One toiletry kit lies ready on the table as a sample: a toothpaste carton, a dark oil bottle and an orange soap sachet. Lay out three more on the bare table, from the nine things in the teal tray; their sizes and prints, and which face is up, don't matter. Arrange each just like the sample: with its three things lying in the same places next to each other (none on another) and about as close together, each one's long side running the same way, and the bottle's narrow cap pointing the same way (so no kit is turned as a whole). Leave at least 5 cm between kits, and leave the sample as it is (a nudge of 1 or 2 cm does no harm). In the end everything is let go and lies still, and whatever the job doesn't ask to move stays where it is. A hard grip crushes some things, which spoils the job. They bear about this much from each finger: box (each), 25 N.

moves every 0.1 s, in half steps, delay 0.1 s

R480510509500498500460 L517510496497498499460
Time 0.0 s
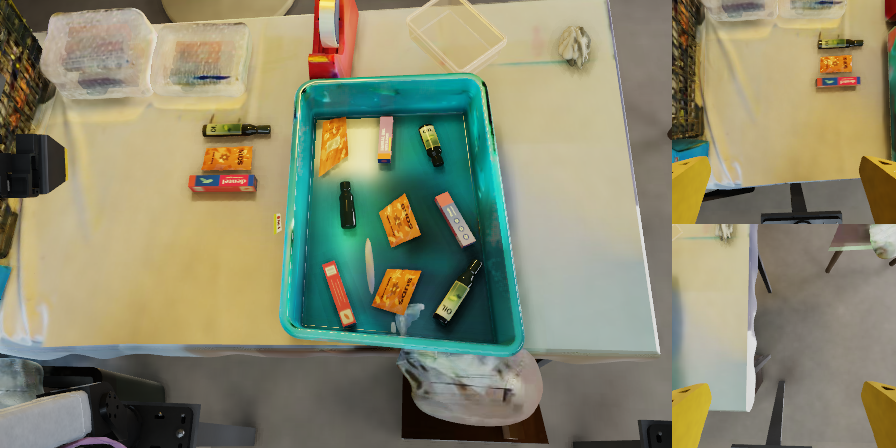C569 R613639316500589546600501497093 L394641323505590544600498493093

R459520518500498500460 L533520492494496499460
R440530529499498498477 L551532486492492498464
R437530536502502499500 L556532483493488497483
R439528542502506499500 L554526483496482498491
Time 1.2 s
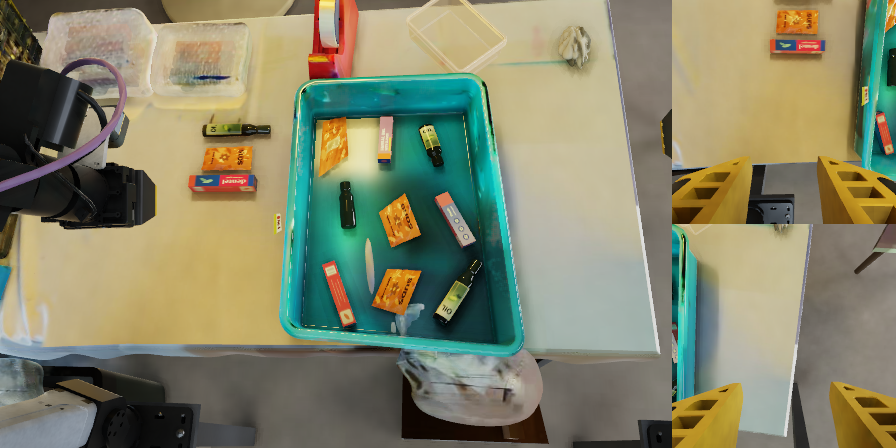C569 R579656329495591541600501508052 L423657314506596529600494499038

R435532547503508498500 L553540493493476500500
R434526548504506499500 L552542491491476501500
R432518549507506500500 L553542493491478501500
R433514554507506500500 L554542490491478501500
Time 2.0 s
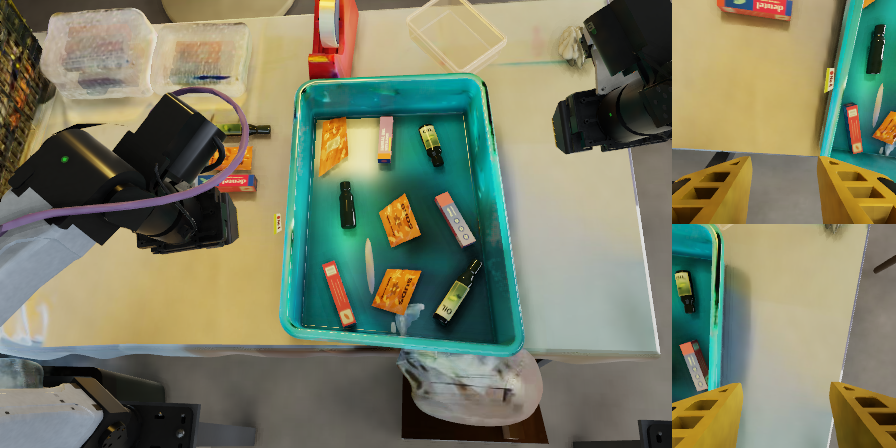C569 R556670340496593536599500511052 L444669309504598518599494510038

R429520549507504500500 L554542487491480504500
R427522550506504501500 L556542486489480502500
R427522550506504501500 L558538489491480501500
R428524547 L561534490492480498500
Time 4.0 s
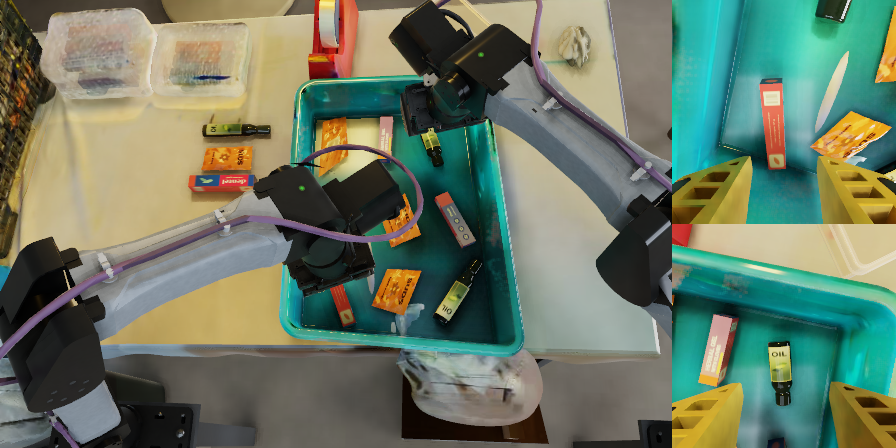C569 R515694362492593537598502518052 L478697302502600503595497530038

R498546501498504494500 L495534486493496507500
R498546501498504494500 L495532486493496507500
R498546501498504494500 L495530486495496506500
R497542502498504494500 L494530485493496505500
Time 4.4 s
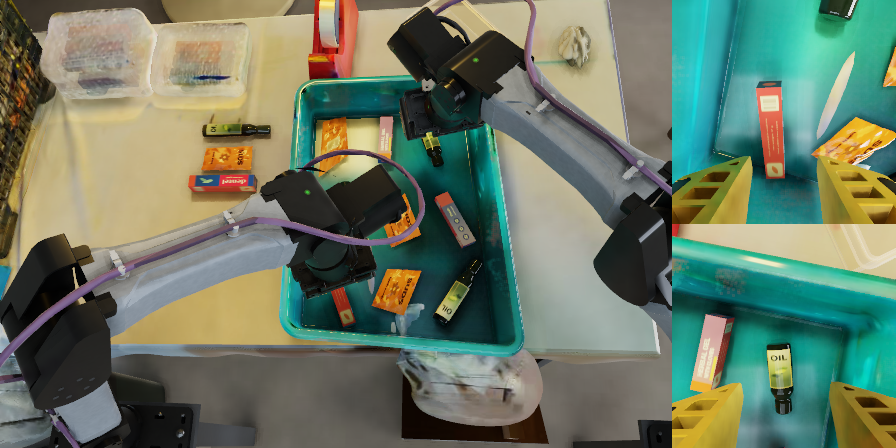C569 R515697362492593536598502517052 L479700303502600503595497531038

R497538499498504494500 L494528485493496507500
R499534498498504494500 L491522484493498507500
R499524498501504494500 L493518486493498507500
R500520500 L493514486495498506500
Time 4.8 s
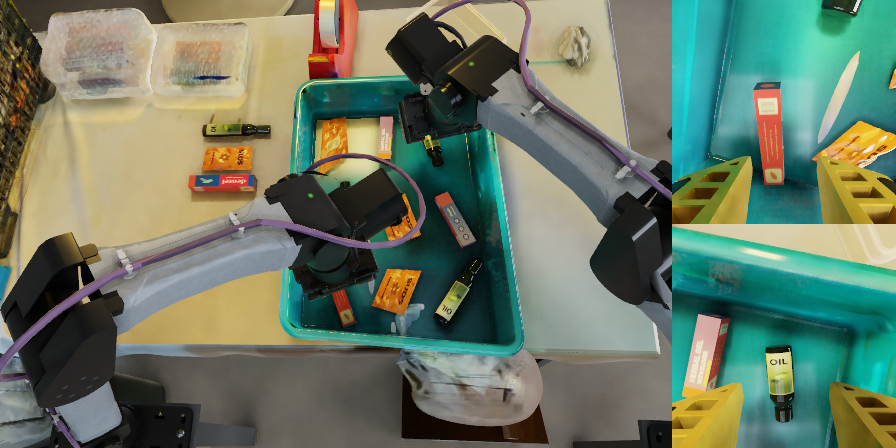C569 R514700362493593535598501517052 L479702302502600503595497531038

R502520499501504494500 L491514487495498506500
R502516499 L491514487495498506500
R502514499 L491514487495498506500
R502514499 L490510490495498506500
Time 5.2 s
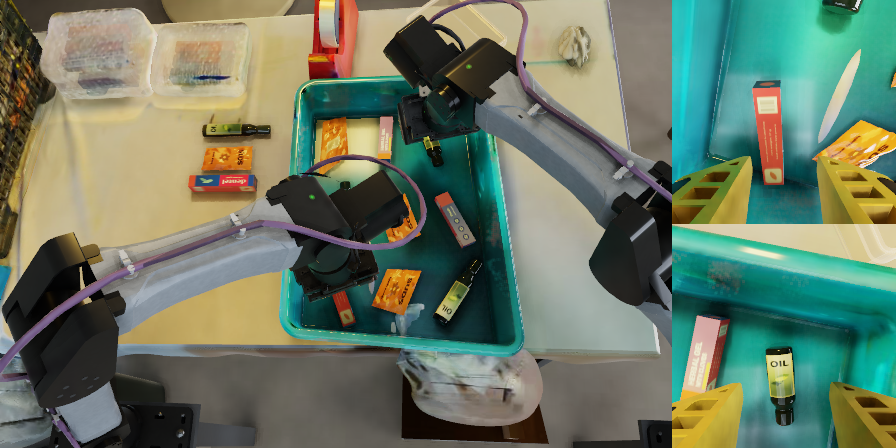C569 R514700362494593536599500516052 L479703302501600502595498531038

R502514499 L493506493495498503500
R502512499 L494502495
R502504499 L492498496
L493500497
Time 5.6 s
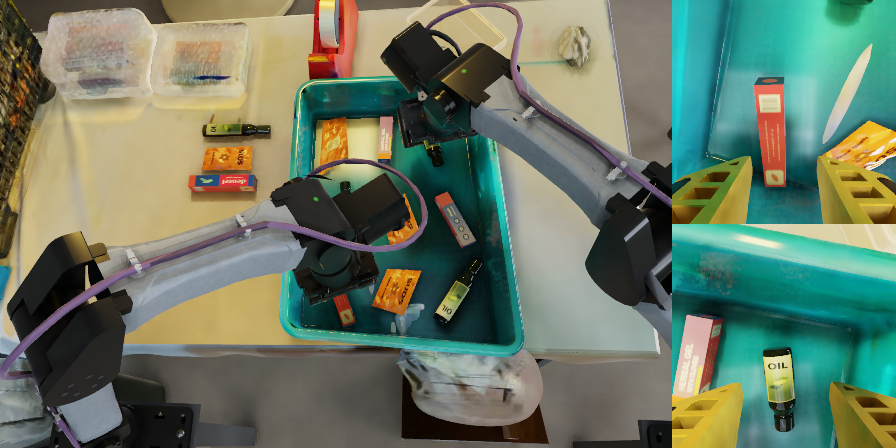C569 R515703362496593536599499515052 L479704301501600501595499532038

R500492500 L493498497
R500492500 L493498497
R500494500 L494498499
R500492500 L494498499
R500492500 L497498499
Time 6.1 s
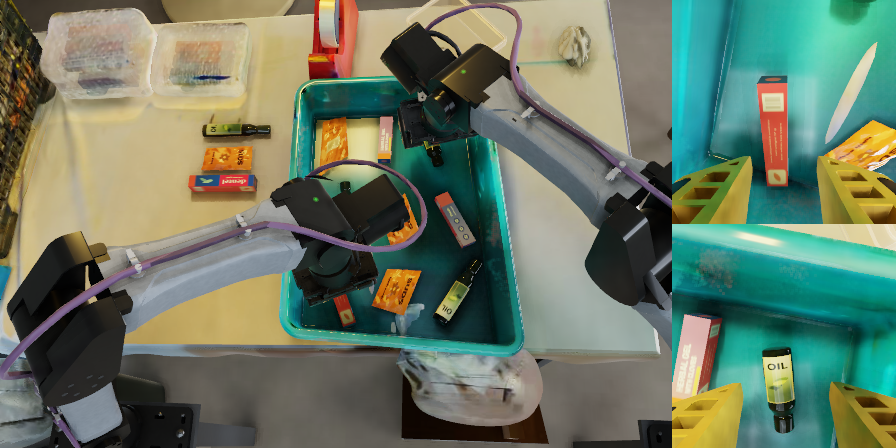C569 R515703362496593536599499515052 L478704301500600500595500532038

R500494500
R500494500
R500494500
R500494500
R500494500
R500494500
R500494500
R500494500
R495512493501490502500 L496512501
R490526490499484503500 L492524498
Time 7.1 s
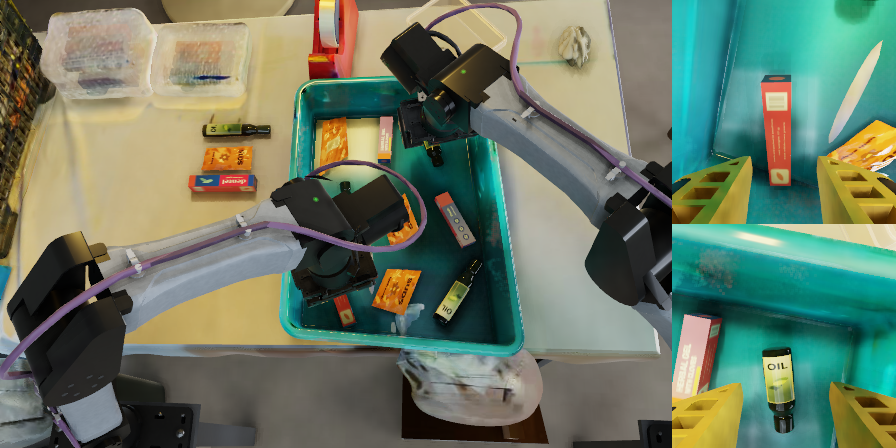C569 R515704362496593535599498516052 L478704300499600500595501532038

R490524490501480502500 L492528498
R480502502506484508500 L505528504
R475484510511488512500 L517524510506500491500
R478486510508492512500 L519526514506500491500
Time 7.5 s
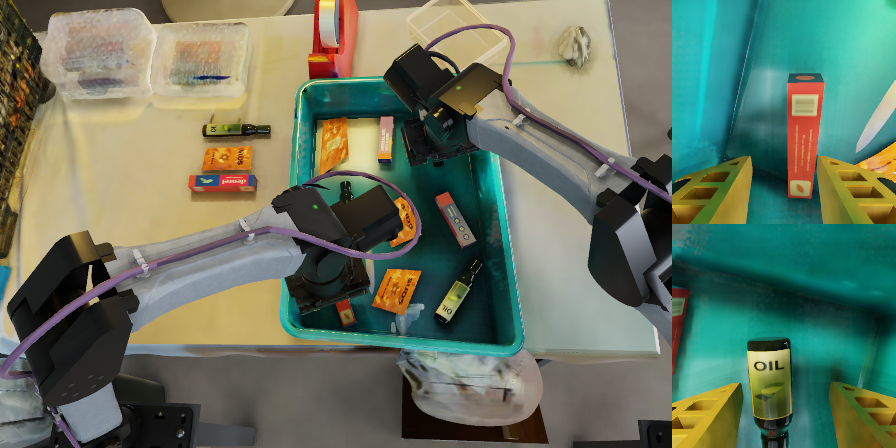C569 R516712360497595533598496521052 L474708298496600498595505532038

R482490505507492510500 L518526512507500493500
R483492504504494509500 L517524510505500494500
R486498500503494508500 L515526511505500494500
R487504499502494506500 L513528513504500495500
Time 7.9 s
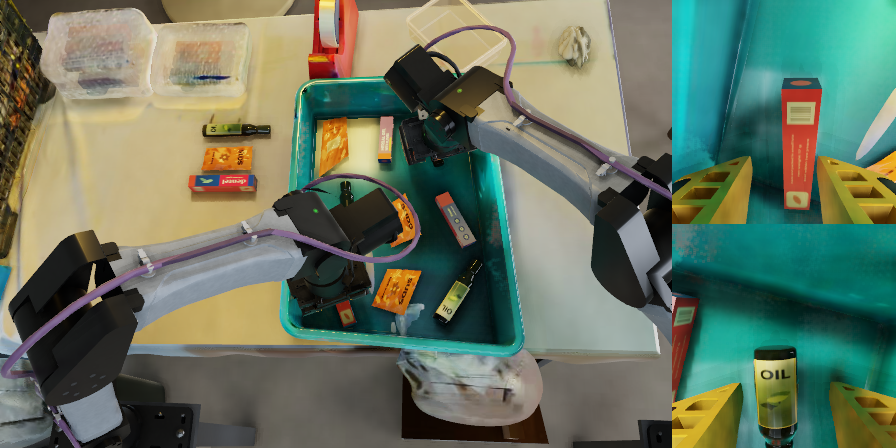C569 R515712361495594535598497521052 L475710299497600498595504532038

R489510498502494506500 L512530511504500495500
R491510497501494504500 L514524510504500495500
R491508497499494503500 L513518508504500495500
R492508496498494504500 L513512508504502495500
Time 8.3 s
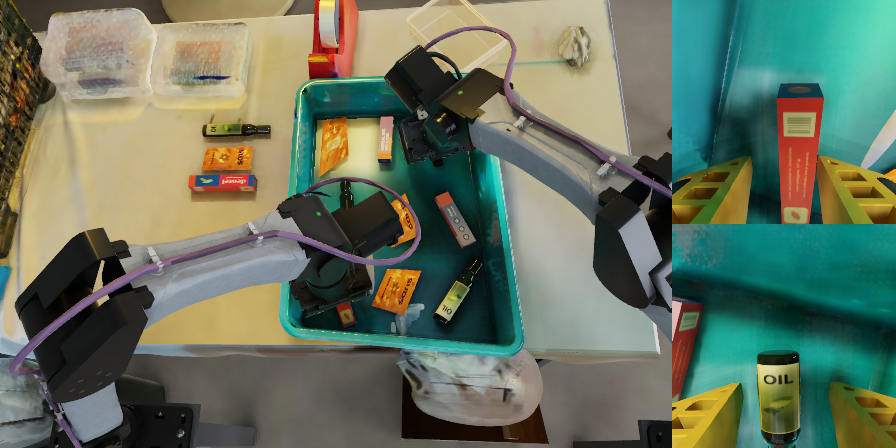C569 R514712361494593536598498521052 L475712299497600498595503532038

R491508494498494504500 L511512509504500495500
R491508494498494504500 L511512509504500495500
R493510493497494502500 L511512509504500495500
R493510493 L510510508
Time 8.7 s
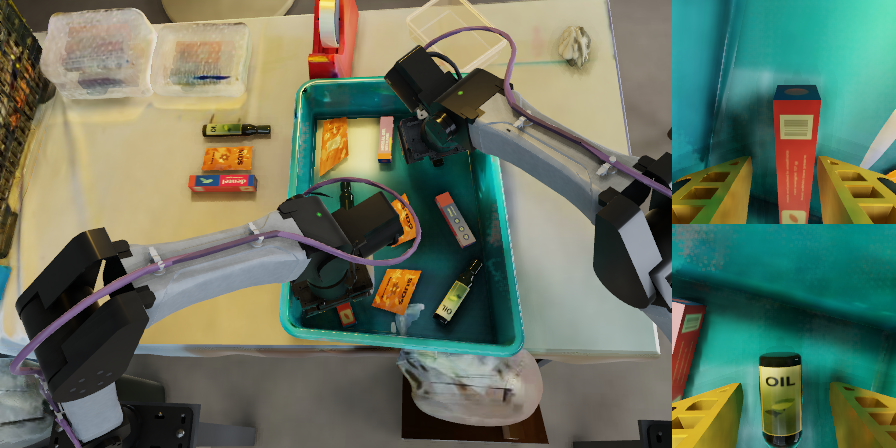C569 R514712361493593537597498522052 L476713299498600499595502532038

R495508493 L506506505
R498508494 L505504504
R498508494 L505504504
R501508494 L503504505
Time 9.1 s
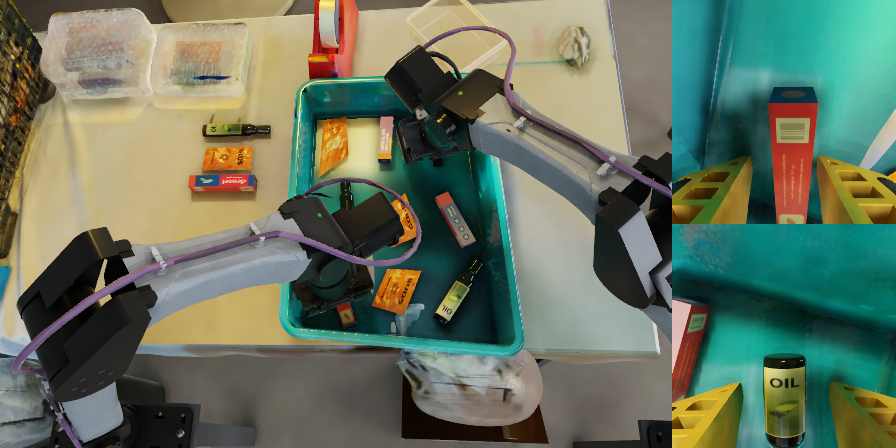C569 R514712361492593536597499524052 L476713299498600499595502532038

R501508494497500499469 L503504505502500499478
R501508494497500499469 L504504502502502499478
R503508493497502499484 L498504501501500502488
R503506493 L494504499
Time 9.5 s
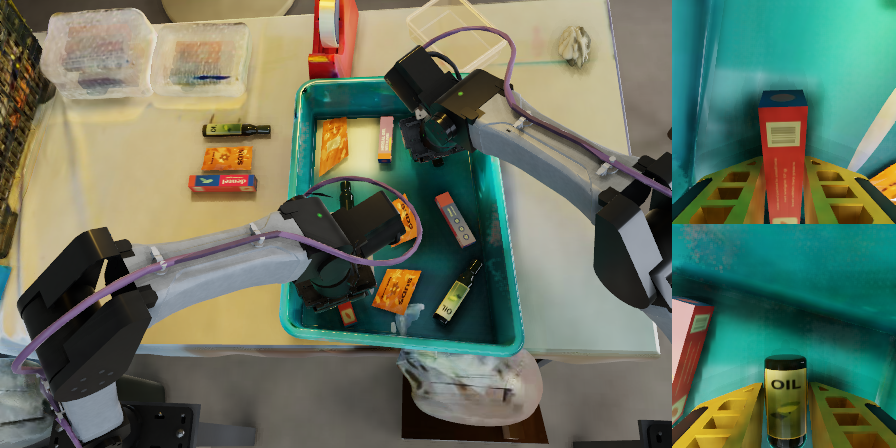C569 R513712361492593537597499524024 L477713300500600500595500532019

R504506495 L494504499
R503508493 L494504499
R503508493496500498506 L494504499499500503507
R503506493 L494504499
R503506493 L494504499
R503506493 L494504499
R503506493 L494504499
R503506493 L494504499
R503506493 L494504499
R503506493 L494504499
R502506496 L494504499
R502506496 L494504499
R501504497 L494504499
R501506497 L494504499
R501504497 L494504499
R501504497 L494504499
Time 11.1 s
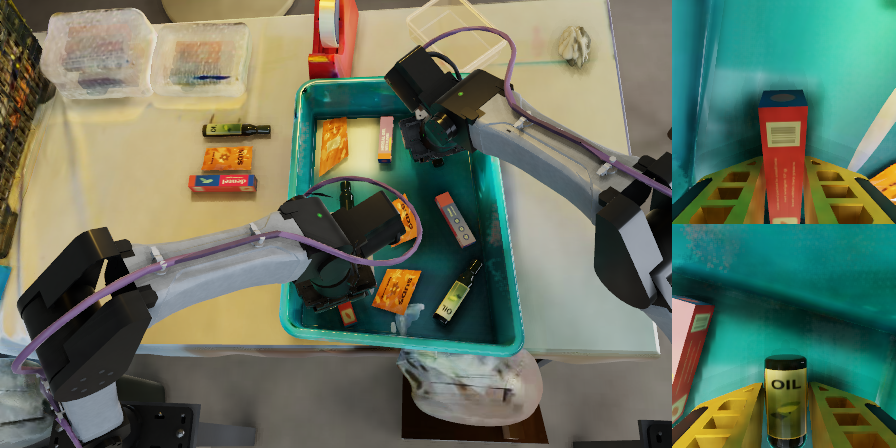C569 R513712361491593536597500524024 L477713300500600500595500532019

R502504499 L494504499
R501504502 L494504499
R501504502 L494504499
R501504502 L494504499
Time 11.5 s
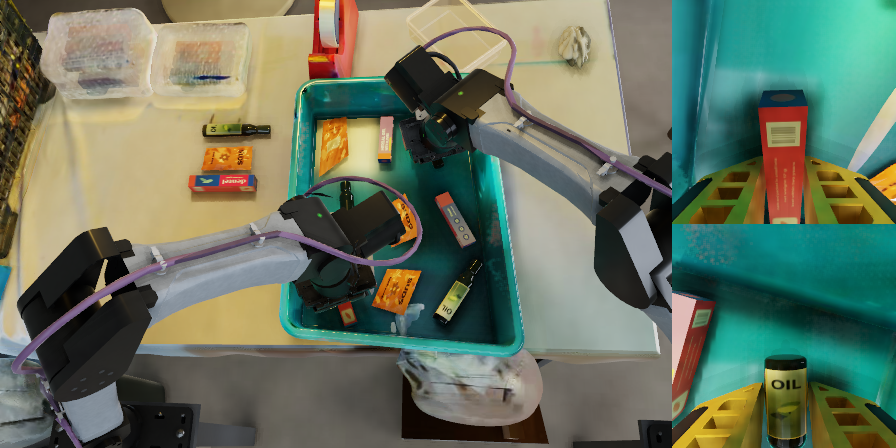C569 R513712361491593535597500524024 L477713300500600500595500532019

R501504502 L494504499
R502504503 L494504499
R501504502 L494504499
R501504502 L494504499
R501504502 L494504499
R500504500 L494504499
R500504500 L494504499
R496476501502502499508 L501480504
R491448501 L507456510
R487422502503502501500 L512432514
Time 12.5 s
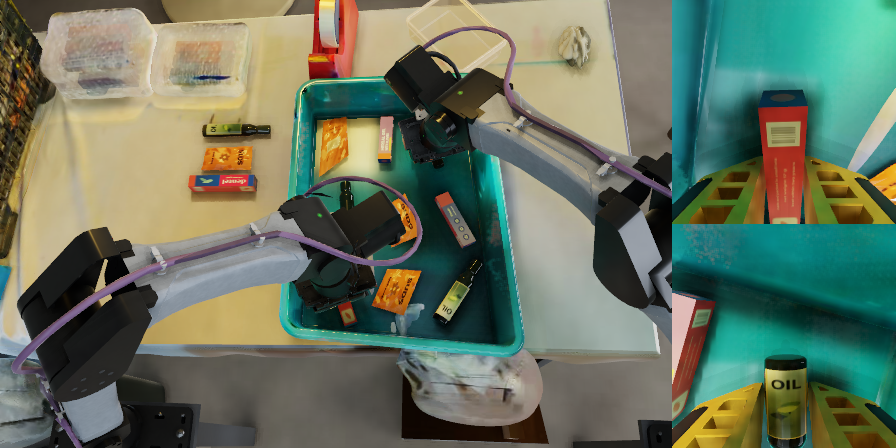C569 R513712360493594534597499525024 L477713300500600500595500532019

R485396503505502504500 L515408519
R490380507510502508500 L507396514
R498378508514502510500 L497394507
R512388499513500508500 L484396499497500507500
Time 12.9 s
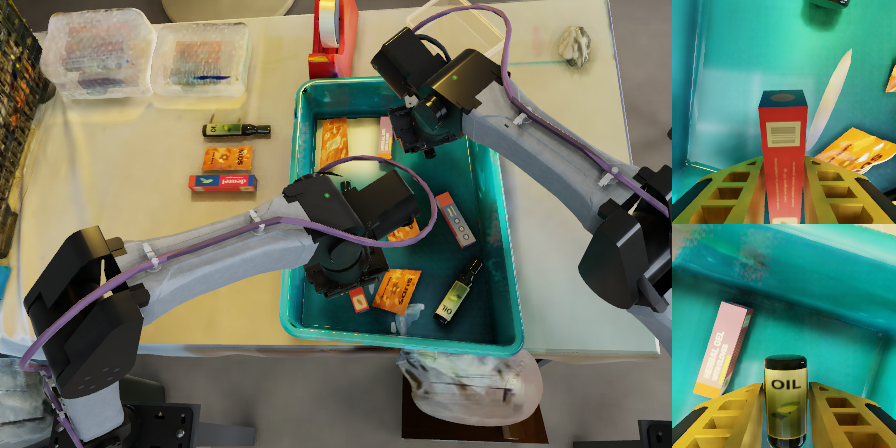C569 R509701360490593535597500526024 L483702303502600501595498532019

R517378496513496508500 L478394496497500507500
R526356489512486506500 L464396493499494506500
R521354495514486510500 L464416493498494504500
R530342491513480508500 L453414491499488503500
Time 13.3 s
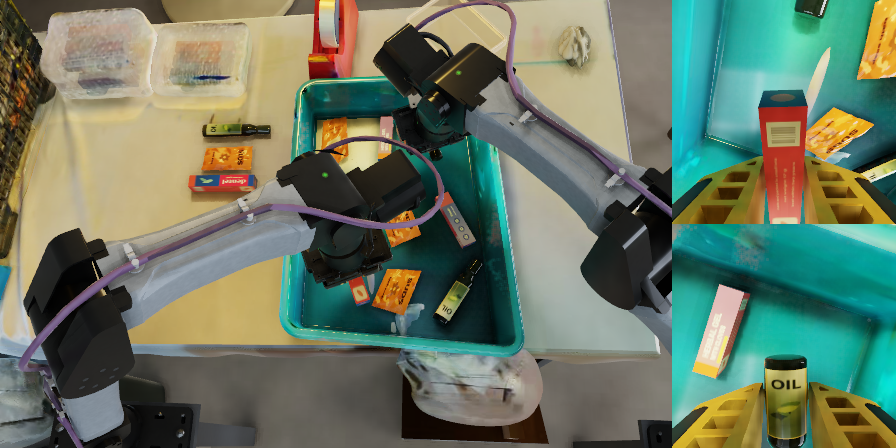C569 R512698357492595531595498530024 L482695303499600499595502532019

R522362497514484510500 L465416495502488499500
R537376487509478506500 L449418494504476495500
R552382481502472503500 L434426492507466493500
R569392470502462503500 L414438488505456494500
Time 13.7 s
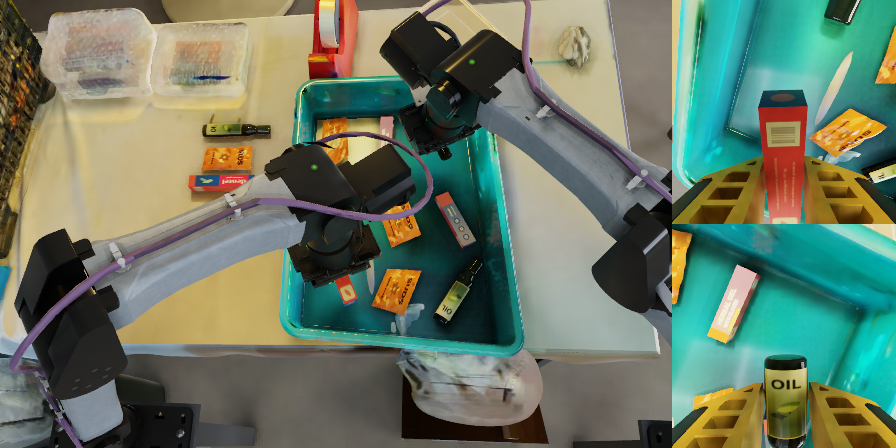C569 R515692352491596526592498540024 L476691302497600498592504540019

R577402464506456505500 L409450487507452495500
R578414458508450509500 L416460490507450495500
R558412472518448519500 L422466493507450493500
R548416482523446523500 L426466495509450492500
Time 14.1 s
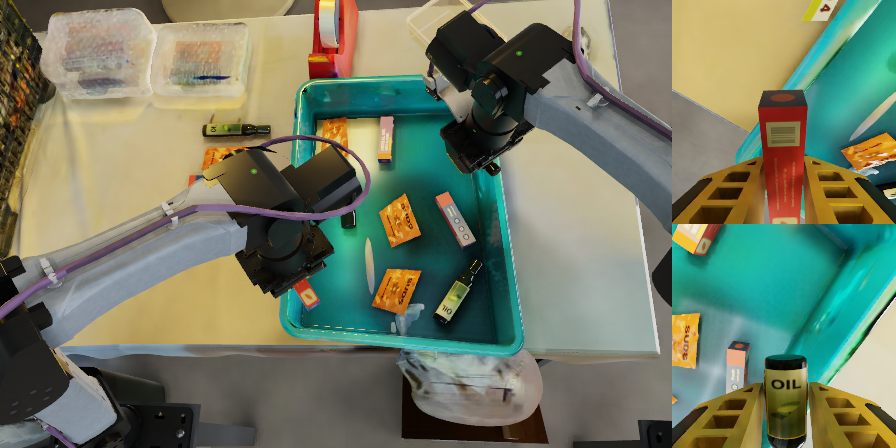C569 R529690341492599513581499558024 L461690300494600495580507560019

R547424480523444523500 L428466498510450490500
R548428482523444523500 L429468495512450489500
R550432478523444523500 L429470495512450492500
R552438477523444523500 L429480495512450492500
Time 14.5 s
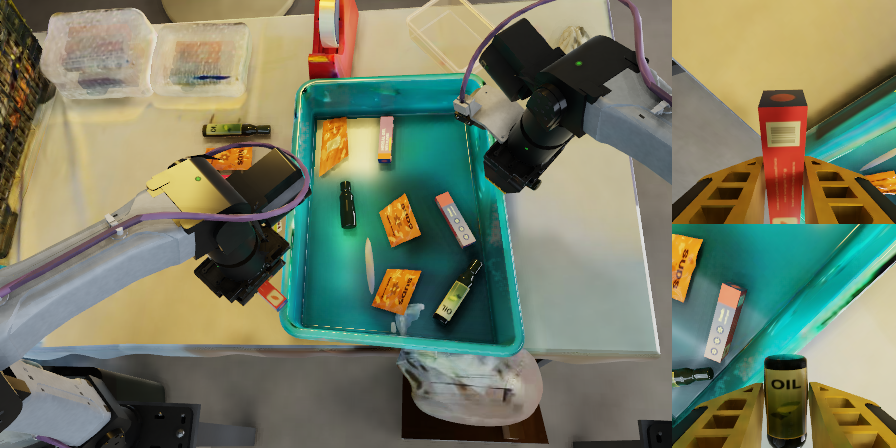C569 R539690334485599507565504576024 L448690298495600495563507578019

R551444472524444525500 L430486497512452492500
R548458474524446525500 L432500496510454493500
R545472477524448525500 L437506497510456493500
R541482479526450523500 L441510499513458494500
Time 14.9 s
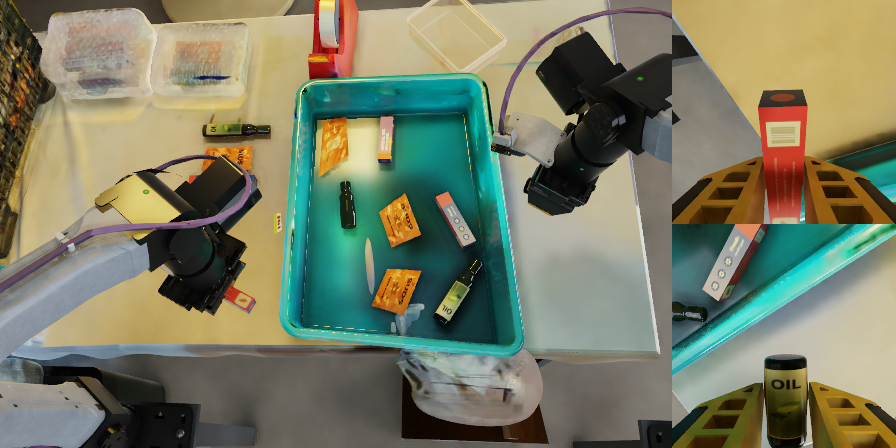C569 R550692325479598501545509589024 L436693296496600494543507590019

R540490480526450523500 L442512501513458494500
R540490480527452525500 L443512502514460493500
R539490483530452526500 L443514505514460493500
R537496487530454526500 L446518506513462494500
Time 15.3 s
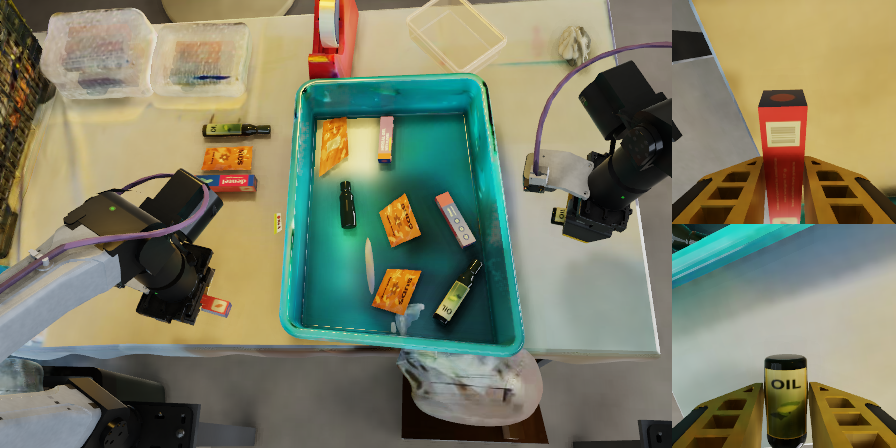C569 R559699318473596496525511596024 L426700294496600494523507597019

R529500492530458523500 L451520507514466495500
R514490503529468521500 L470508509514476495500
R502490513527478518500 L485508513514484495500
R496488522529486517500 L494508516514490495500
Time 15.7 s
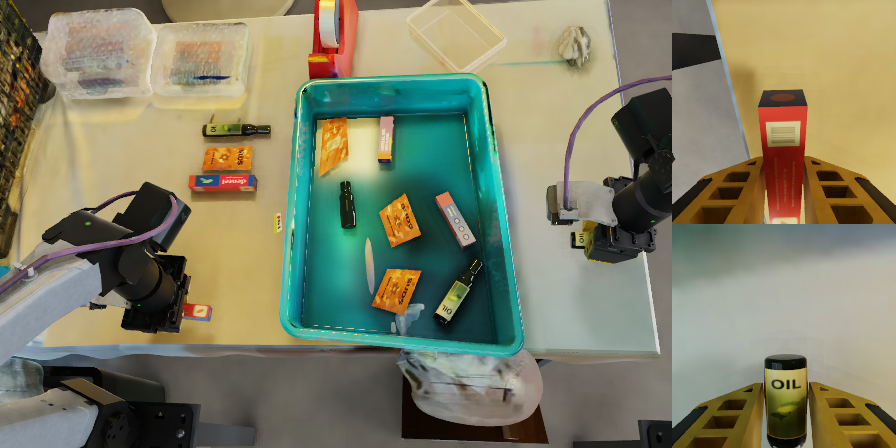C569 R564705313469595493509511599024 L419705293497600494509507599019

R494492523525492515500 L496512515514492495500
R498494521522494514500 L496512512512494496500
R497490524521496512500 L497506514511494498500
R496492522518498512500 L499502516511494498500
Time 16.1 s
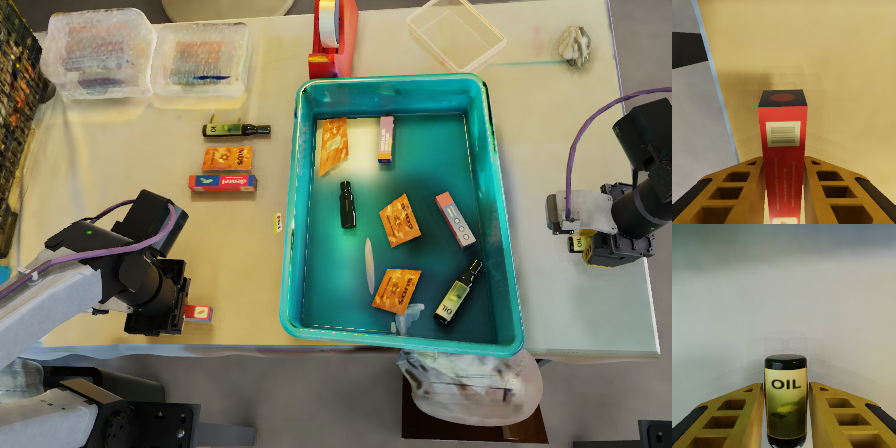C569 R564708313467594495505507600024 L418710293498600496507504600019

R496492519517500510500 L499502513509494499500
R496496519514500510500 L497502509506496498500
R497498517513500508500 L497504509506496498500
R497500517511500509500 L500504510506496498500
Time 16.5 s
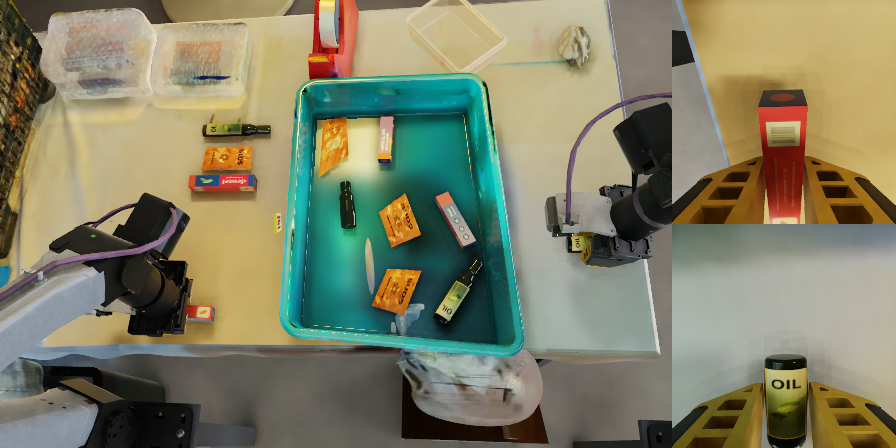C569 R563710314466594497504505600024 L418712294499600497506504600019

R499494516511500509500 L500498510506498498500
R499488516511500509500 L500492510506498498500
R497484517511500509500 L501488509506498498500
R499482516510500508500 L500488507506498498500
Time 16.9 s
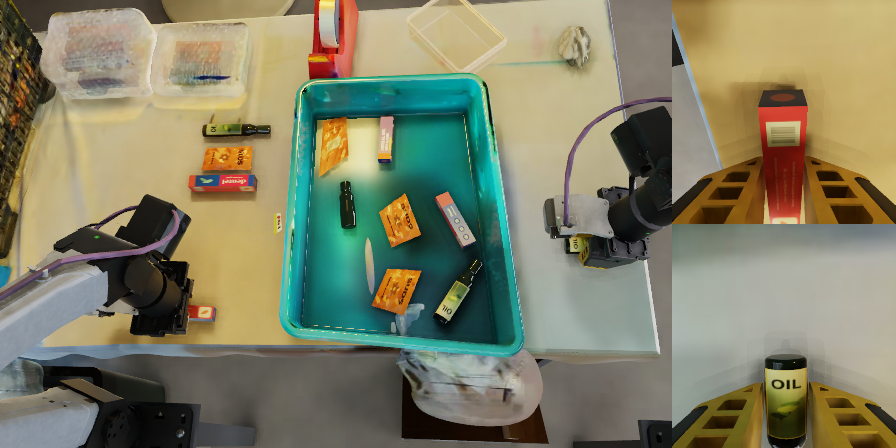C569 R563712314466594497504504600024 L418713294499600497506503600019

R499482513510500508500 L499488506506498498500
R498484511509500506500 L499488506506498498500
R497484509509500506500 L499488506
R496482508508500504500 L499490503
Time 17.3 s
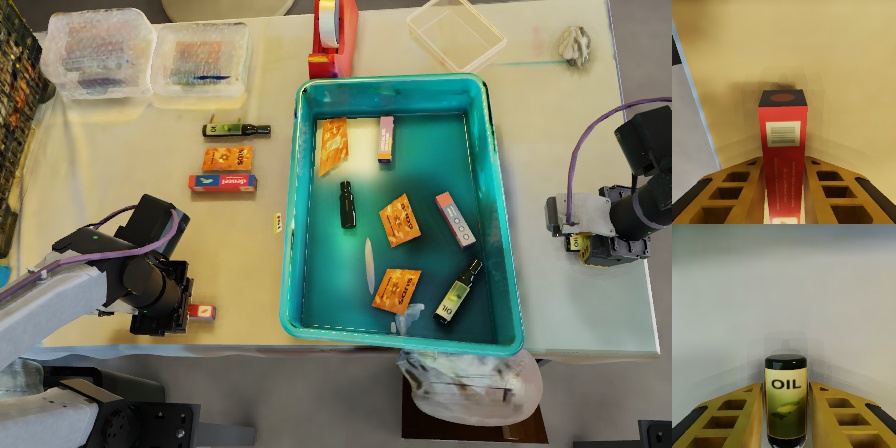C569 R563712315464593499504503600024 L418712295500600499505501600019

R497482507507500503500 L498494501
R499486506
R501492504
hold
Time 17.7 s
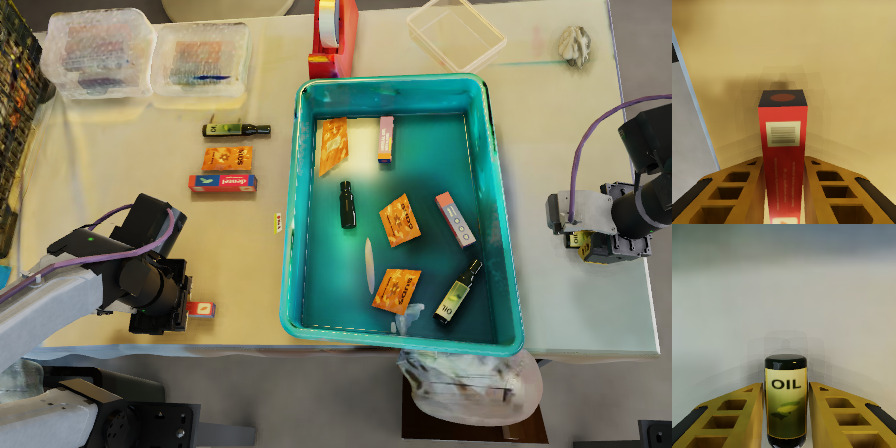C569 R563710316462593501504500600024 L418712295500600500505500600019

hold
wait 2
R500492500500500500514 L499492498498500501514
R500484500500500500507 L499484498498500501507
R500456500 L502462499
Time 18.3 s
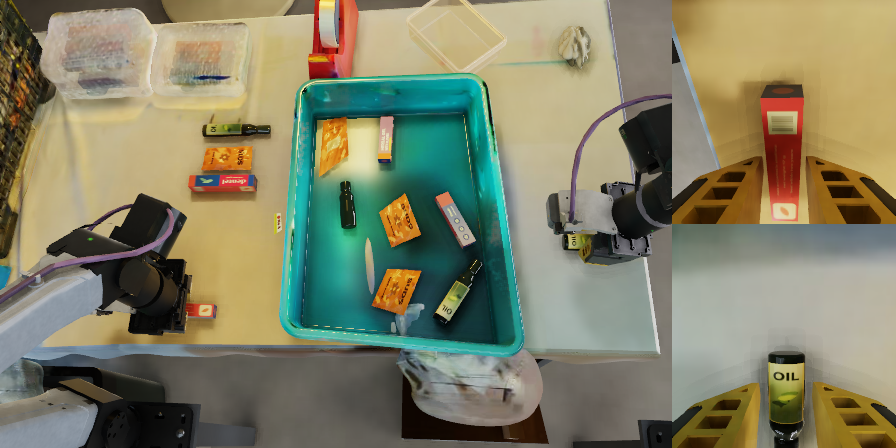C569 R563710316462593502504500600035 L418712295500600499505501600029

R500430500 L505442504
R491414497494512495500 L515432511500508500500
R482416488487524492500 L522436511496516501500
R476436475479538488521 L532450512492526503521
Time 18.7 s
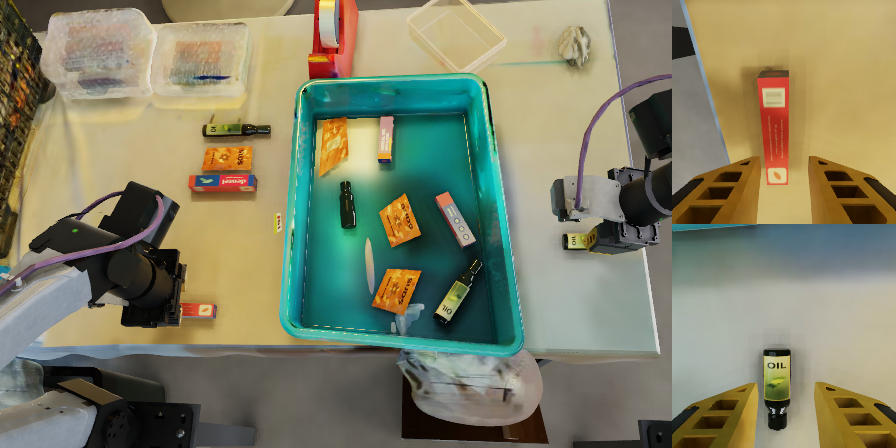C569 R562698318461592506508497600032 L420702298501600502505498600026

R473456465473546482521 L542460512489534502521
R476466465471552479511 L548470513488542504511
R478468471475556478500 L550472516488544504500
R480466478478560479500 L552472520489544502500
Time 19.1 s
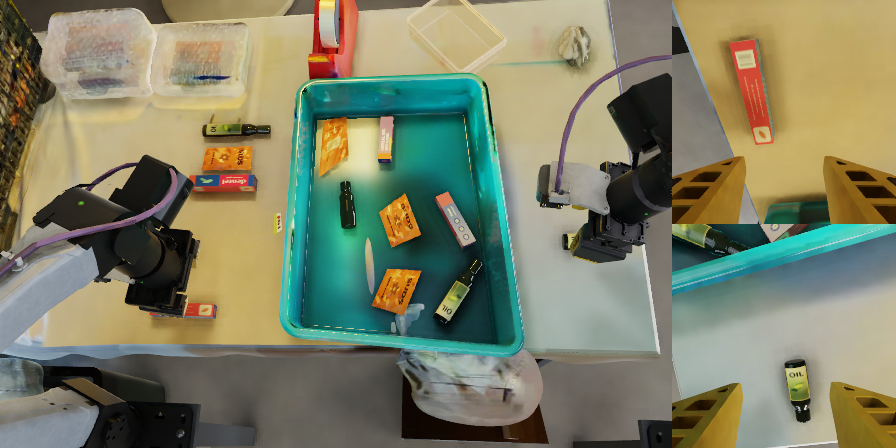C569 R555691314466594502526507596052 L426695302500600501520499598046

R479466480480560478500 L552472520490546500500
R479468480481562476500 L552472520490546500500
R479470483483562475500 L554472519487546499500
R481482479483562475500 L557474516487546499500
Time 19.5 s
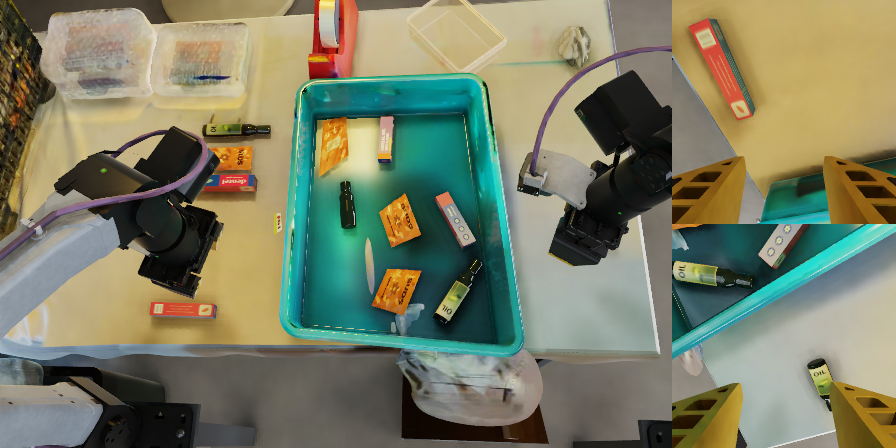C569 R549685311473596502549512586052 L434689307500600500537500593046

R482492481483562475500 L559476515487548499500
R483502482484562473500 L560478512486548497500
R481510486484562473500 L561480514486550497500
R479514488485562471500 L562488516486550497500
